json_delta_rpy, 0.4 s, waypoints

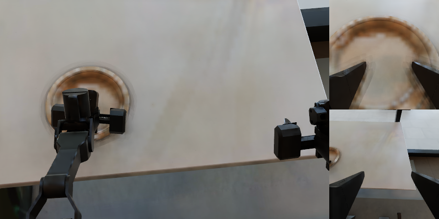R 359 -242 284, 76 3 -65, 4 -100 0, 86. L 551 216 17, 68 -10 -73, -17 -98 -3, 86. Camera 66 73 1021, 42 -4 -90, -10 -100 0

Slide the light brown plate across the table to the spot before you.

{"right": {"position": {"x": 0.0, "y": -0.1, "z": 0.0}, "rotation": {"roll": 0.0, "pitch": -0.1, "yaw": 0.0}}, "left": {"position": {"x": -6.4, "y": -26.8, "z": -2.9}, "rotation": {"roll": -0.4, "pitch": 0.7, "yaw": 0.0}}}
